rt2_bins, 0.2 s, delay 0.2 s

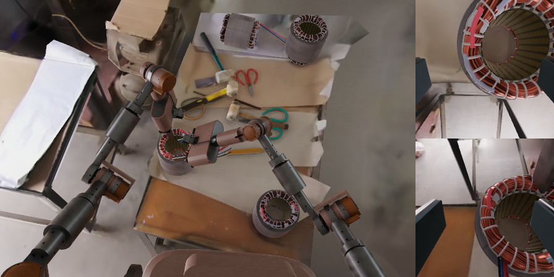R 499 157 217, 6 74 -67, 99 -15 -8, 64. L 596 191 205, -6 -19 -98, -100 5 5, 78. Camera -12 50 1329, 45 1 -89, 7 -100 2

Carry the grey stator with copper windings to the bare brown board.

0 129 131 126 128 129 129 53 128 128 128 128 128 128 0
